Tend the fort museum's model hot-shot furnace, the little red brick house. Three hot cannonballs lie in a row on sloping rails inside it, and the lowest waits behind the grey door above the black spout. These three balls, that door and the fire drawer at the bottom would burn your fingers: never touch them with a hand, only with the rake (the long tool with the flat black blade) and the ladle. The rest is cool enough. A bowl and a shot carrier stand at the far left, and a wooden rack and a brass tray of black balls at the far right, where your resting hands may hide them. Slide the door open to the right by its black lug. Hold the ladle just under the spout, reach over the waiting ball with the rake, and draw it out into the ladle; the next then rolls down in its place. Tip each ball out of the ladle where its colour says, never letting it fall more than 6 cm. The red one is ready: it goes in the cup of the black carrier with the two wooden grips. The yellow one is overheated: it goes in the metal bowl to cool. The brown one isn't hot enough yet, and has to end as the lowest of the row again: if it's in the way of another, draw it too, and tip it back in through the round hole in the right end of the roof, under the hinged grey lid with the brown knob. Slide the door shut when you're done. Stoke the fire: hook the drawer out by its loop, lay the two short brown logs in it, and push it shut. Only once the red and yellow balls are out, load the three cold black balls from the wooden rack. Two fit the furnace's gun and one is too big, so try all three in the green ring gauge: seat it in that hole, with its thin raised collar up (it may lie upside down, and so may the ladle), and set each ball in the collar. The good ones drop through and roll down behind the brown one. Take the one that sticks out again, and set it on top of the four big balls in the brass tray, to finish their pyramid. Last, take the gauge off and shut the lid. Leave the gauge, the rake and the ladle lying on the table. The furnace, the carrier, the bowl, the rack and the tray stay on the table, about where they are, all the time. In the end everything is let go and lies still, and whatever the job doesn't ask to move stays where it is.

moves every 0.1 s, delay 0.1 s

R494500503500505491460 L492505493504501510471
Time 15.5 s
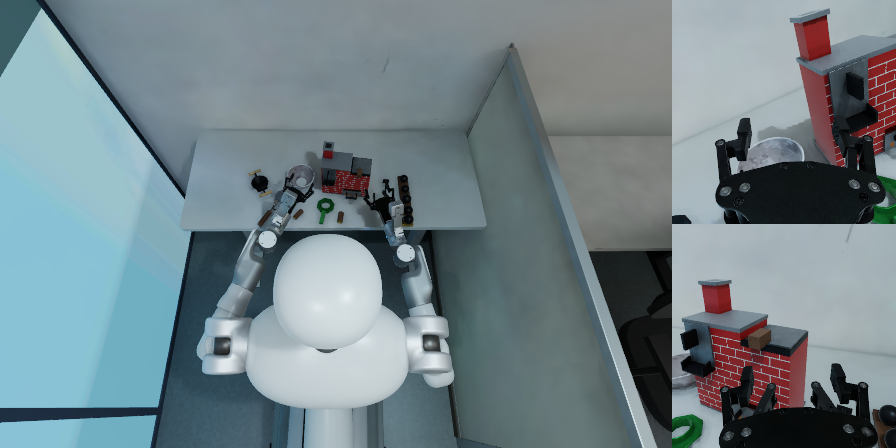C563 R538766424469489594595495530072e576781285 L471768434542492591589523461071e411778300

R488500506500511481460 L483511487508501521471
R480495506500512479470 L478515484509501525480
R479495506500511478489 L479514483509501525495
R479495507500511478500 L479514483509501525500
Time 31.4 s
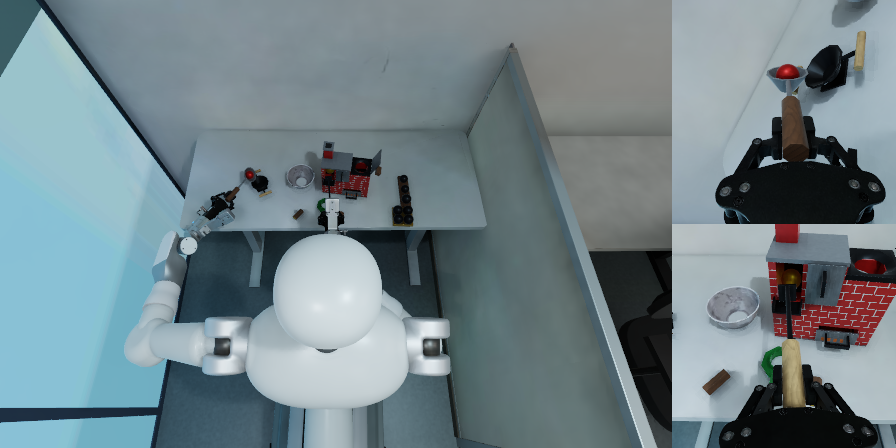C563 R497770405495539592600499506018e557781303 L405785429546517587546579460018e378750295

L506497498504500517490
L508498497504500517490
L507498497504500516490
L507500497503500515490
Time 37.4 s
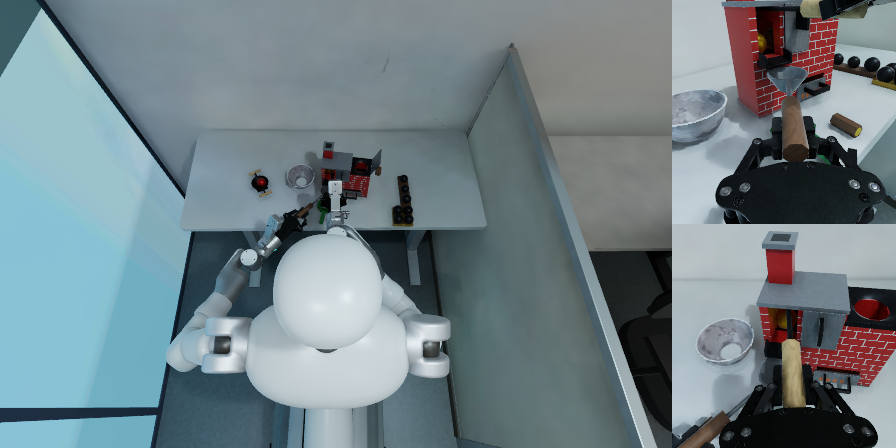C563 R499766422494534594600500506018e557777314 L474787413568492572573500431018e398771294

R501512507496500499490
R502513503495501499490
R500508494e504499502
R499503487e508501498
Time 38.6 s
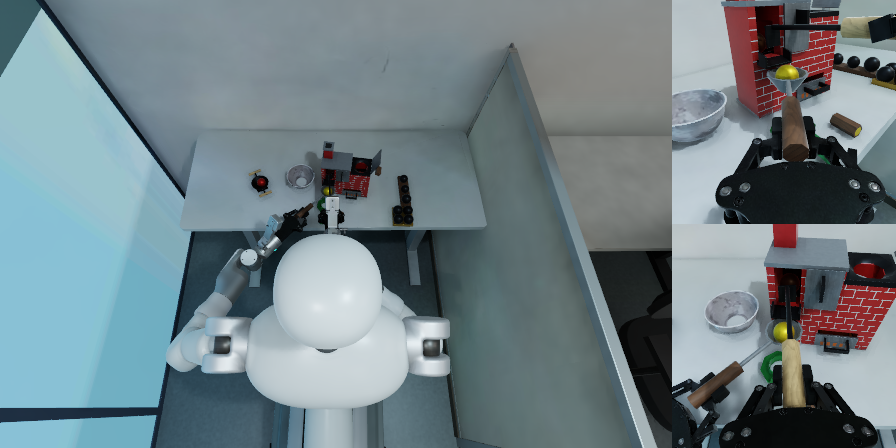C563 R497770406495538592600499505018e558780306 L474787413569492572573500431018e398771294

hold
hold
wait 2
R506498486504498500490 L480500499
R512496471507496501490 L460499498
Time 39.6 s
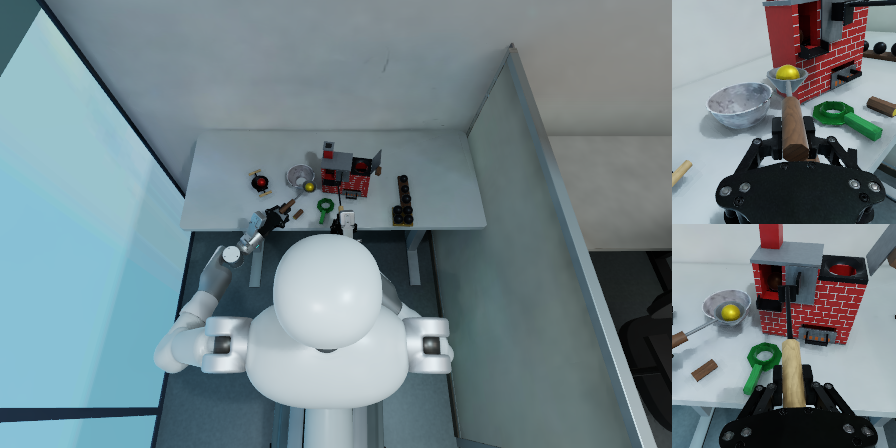C563 R509768396491533594599499510018e573781294 L455785418565497576576513436018e391766294

R525498515 L490491534508490520490
R510499521 L493491533508491520490
R488500516 L497497524508494521490
R473499509 L497502516507496522490
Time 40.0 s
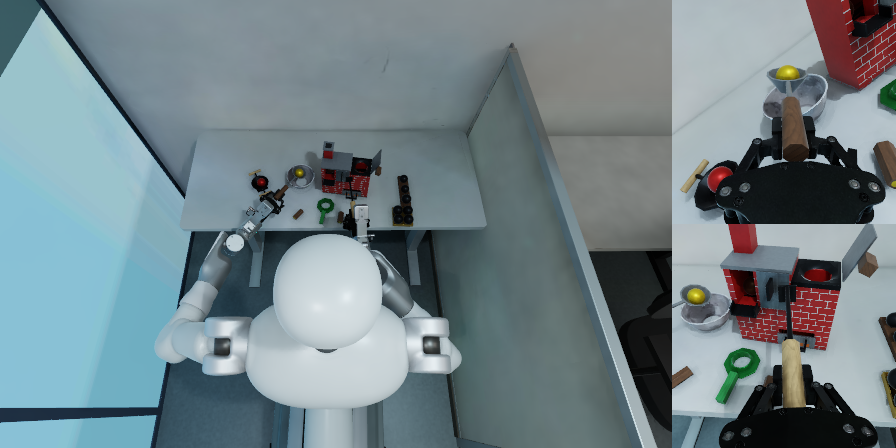C563 R517767402492533594600499509018e577780294 L450783431553505584575543450018e391764300

R463500503 L499509507506498522490
R464501503 L499509502506500523490
R471501502 L501510500505500522490
R479501502 L501508500505500521490
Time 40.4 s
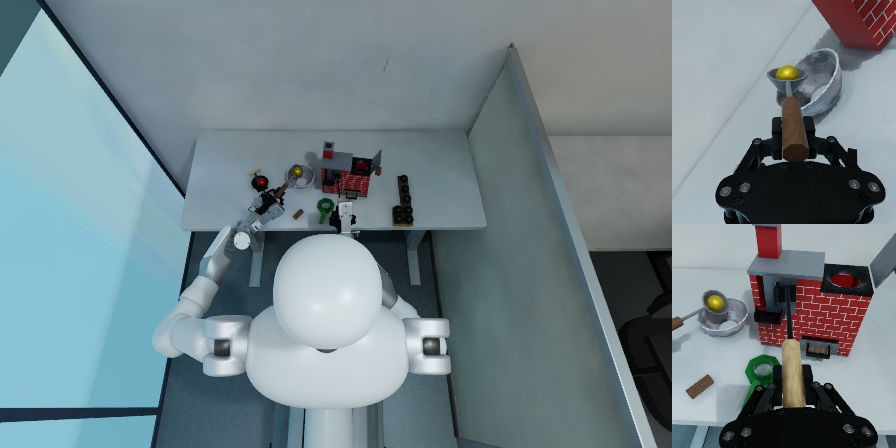C563 R503767404492533594600499509018e566781299 L450786434548514587555572458018e389762303

R492500499 L504504499505500519490
R501500497 L504500499505500518490
R502500497 L506497498504500517490
R501501498e499502495 L506497499504500517490
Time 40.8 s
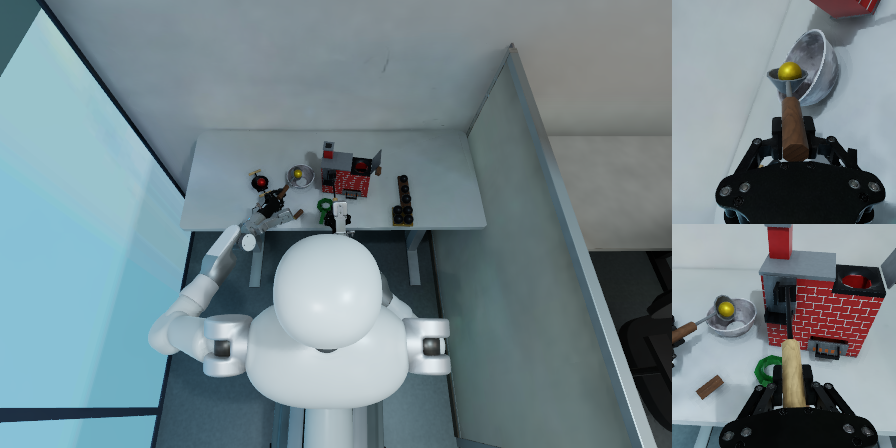C563 R502767404491533594600499509018e564782300 L451787433544520588536586463018e388760304

Re497502495 L507498498504500516490
L506500498504500515490
L504501499502500508490
hold
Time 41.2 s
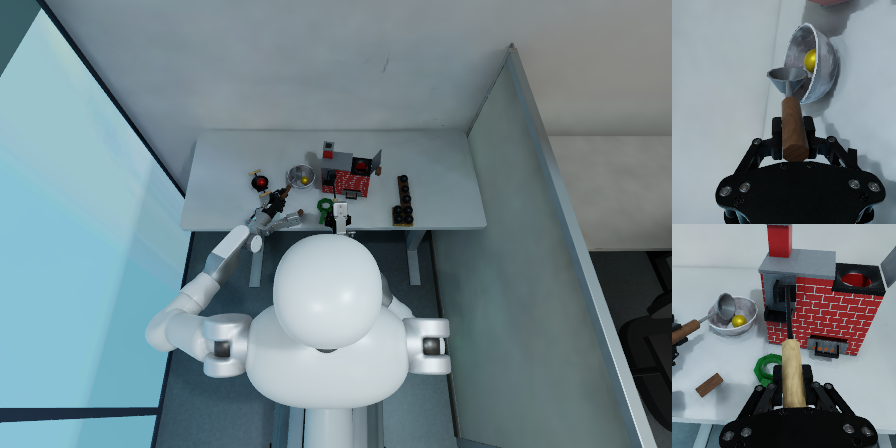C563 R502767403491533594600499510018e564782299 L453786433539523589517593468018e387758306

L499502500
L499502500
L499502500
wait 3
R504502490 L495488501498500490490
R508504480 L491474501495500480490
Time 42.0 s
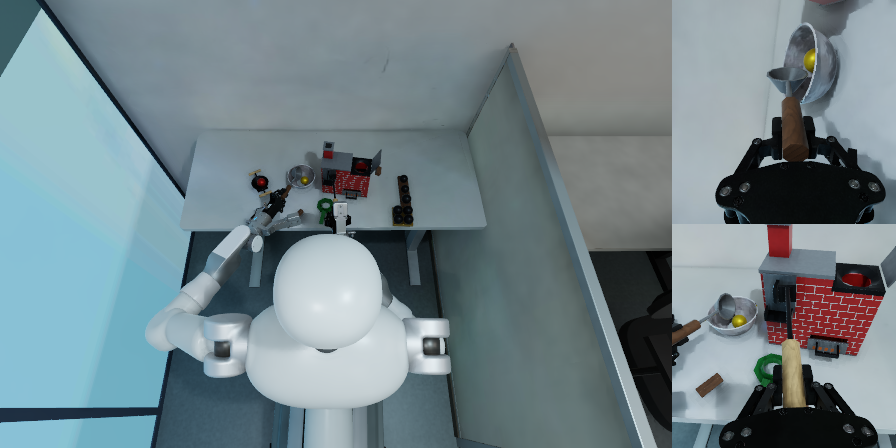C563 R503767402491532594600499509018e565782297 L454785433541523588521592467018e387758305

R514511481498500500490 L483476497495502476490
R518515488 L482486490495503474490
R523518495497499499490 L476503485494503474490
R523519499497499499490 L477509482495505475490
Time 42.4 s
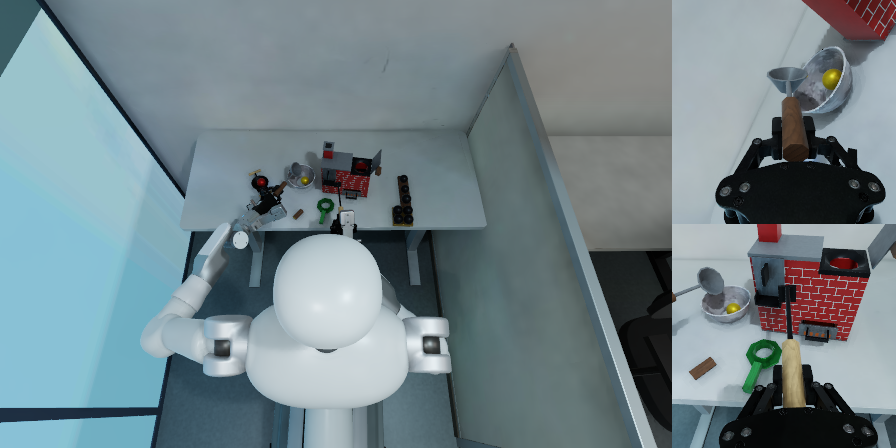C563 R508771397491534593599500510018e571782292 L449778430550514585549577459018e385757301

R524518502497499499490e520495486 L476515481495505475490
R523519502497499499490 L476515481495505474490
R522521506497500499490 L479518482493504475490
R518521510496500499490 L481519484492504475490
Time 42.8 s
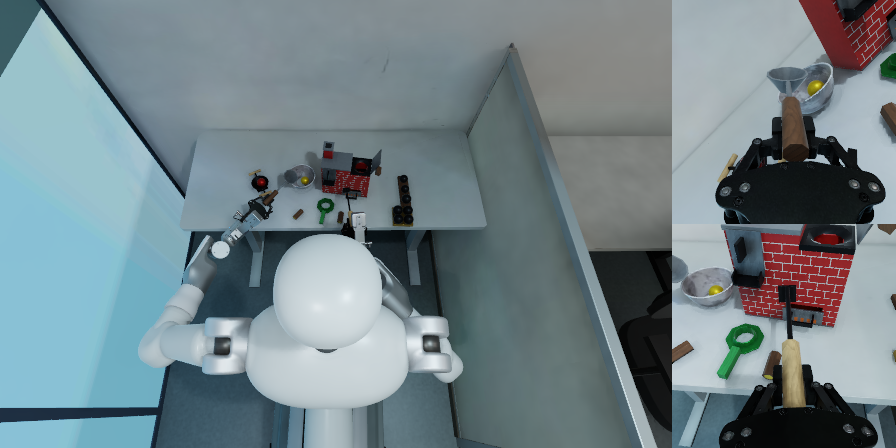C563 R516778397489538592599500512018e578780287 L440782422560499580569550448018e384758296

R514520514496500499490 L485521488489503476490
R510517517 L486524492485501478490
R506509511 L489524494486501481490
R503503504 L490525495487501484490
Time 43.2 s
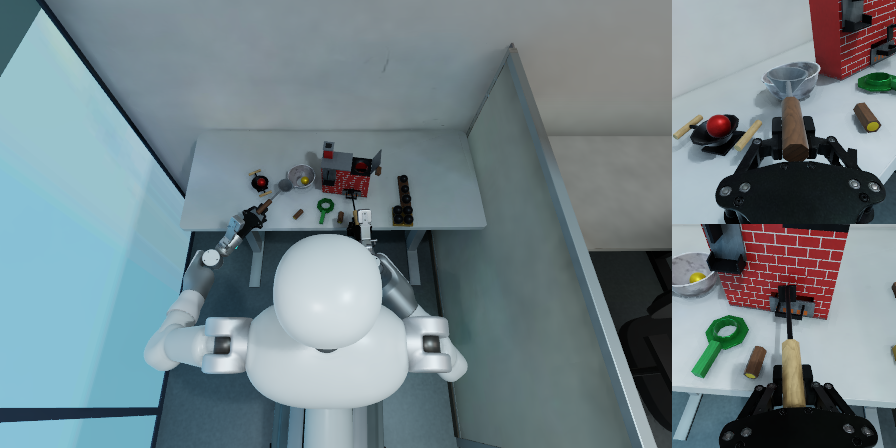C563 R521785403489542590599499512018e581779288 L434792417562493578578510439018e388762295

L494525498492501491490
L497524500498500497490
L499513501500499499517
L500504501500500500517
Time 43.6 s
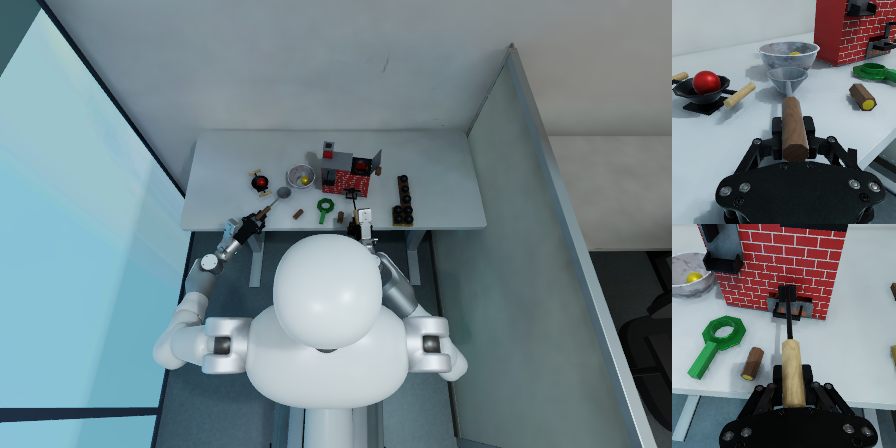C563 R521785403489542590599499512018e581779288 L432801417562494578579499438019e391765296

L500499501501500500515
hold
hold
hold
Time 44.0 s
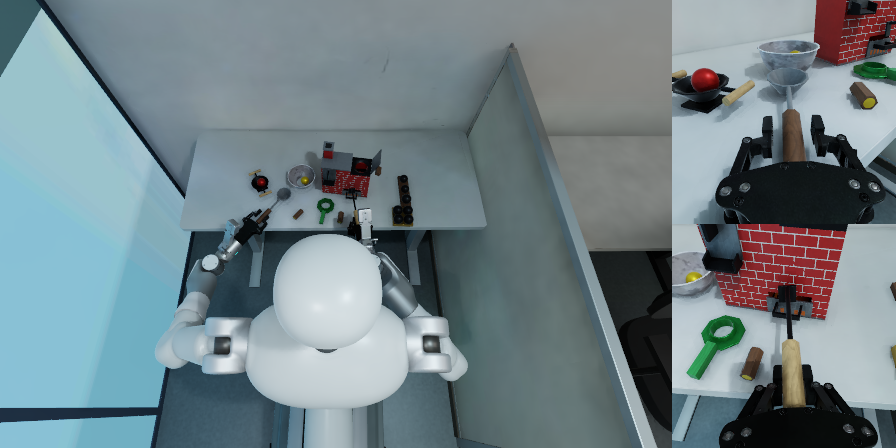C563 R521785403489542590599499512018e582779288 L432801417562493578578500438033e391765296

hold
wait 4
R500512500 L506484498496500503513
R500523501499501500490 L513468496492500506513
R498520485 L531474496487502512509
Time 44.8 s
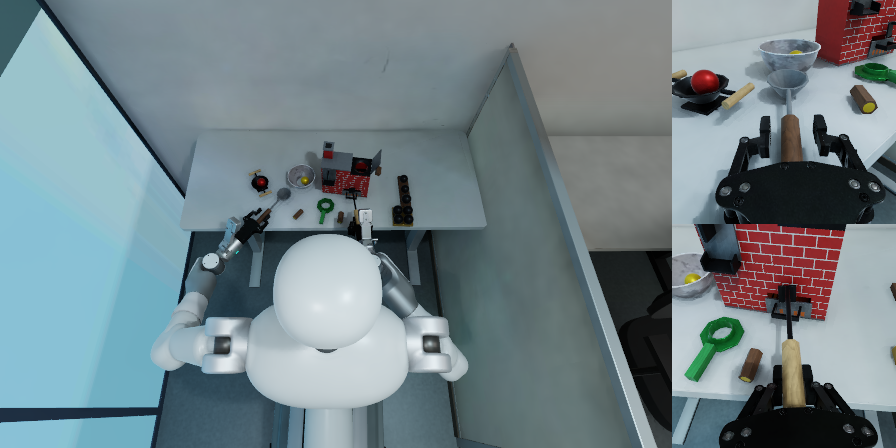C563 R522788404490541590599500512018e582779287 L434797417561498579579499439041e389763295

R495507471 L546491499481502516500
R494501464 L555495500479502517500
R494501464 L554491502479502517500
R495502471 L549490503482503514500
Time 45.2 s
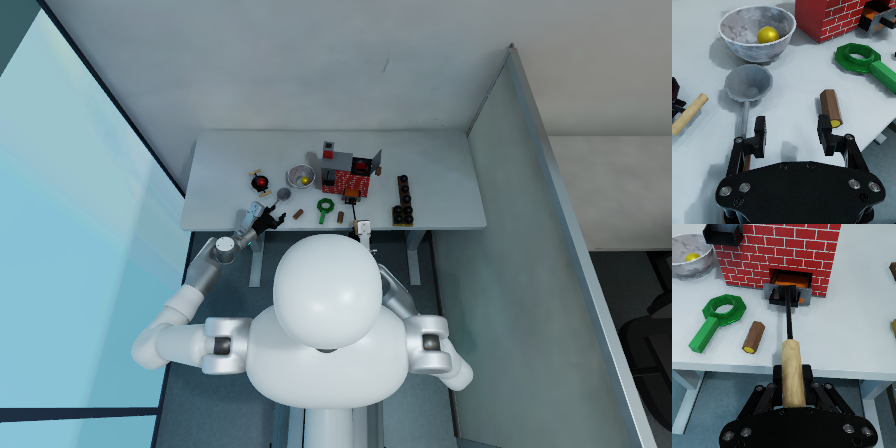C563 R521791393491542590599499511018e584778281 L450796417557536574579499439045e382756296

R495502478 L545488504486503511500
R497501488 L526492503493501506500
R498501495 L512492502
R499501498
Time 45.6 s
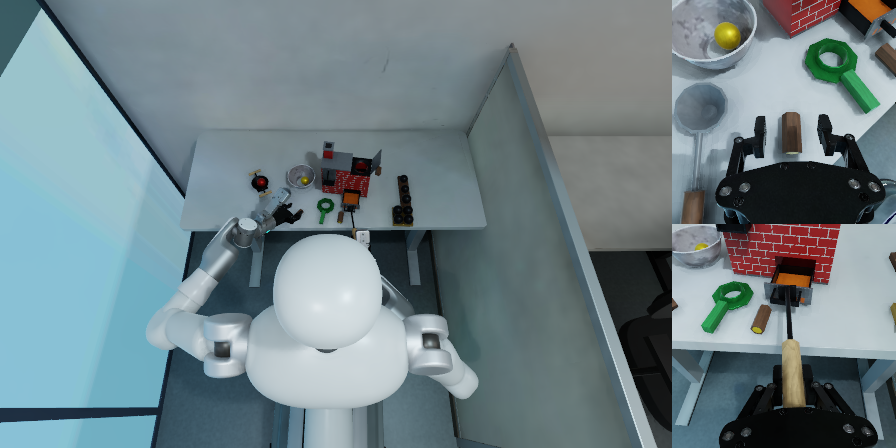C563 R520791387490543590599499511018e585777276 L464793418552554565578500438045e387757307

R499500498
R498500498
hold
hold
